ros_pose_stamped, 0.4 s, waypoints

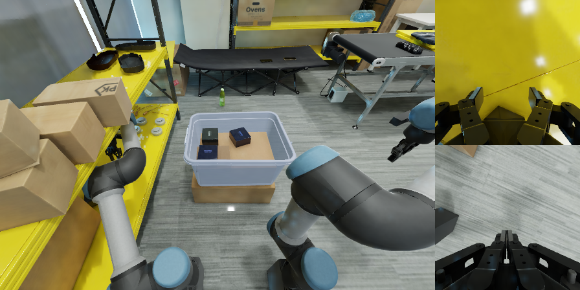R 334 -589 703, 0 0 -100, 43 -90 0, 1. L 611 783 340, -38 -6 -92, -32 -93 19, 60. Camera -120 77 1240, 69 3 -72, 2 -100 -2
right_pose: {position: {x: 0.3339, y: -0.5888, z: 0.7030}, orientation: {x: 0.976, y: 0.218, z: 0.000, w: 0.001}}
right_gripper: {position: 0.0013}
left_pose: {position: {x: 0.6114, y: 0.7827, z: 0.3395}, orientation: {x: 0.965, y: -0.177, z: -0.185, w: 0.063}}
left_gripper: {position: 0.0598}

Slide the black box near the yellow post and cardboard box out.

right_pose: {position: {x: 0.3339, y: -0.5889, z: 0.7032}, orientation: {x: 0.976, y: 0.219, z: 0.000, w: 0.001}}
right_gripper: {position: 0.0000}
left_pose: {position: {x: 0.4550, y: 0.8853, z: 0.3290}, orientation: {x: 0.889, y: -0.398, z: -0.088, w: 0.211}}
left_gripper: {position: 0.0600}
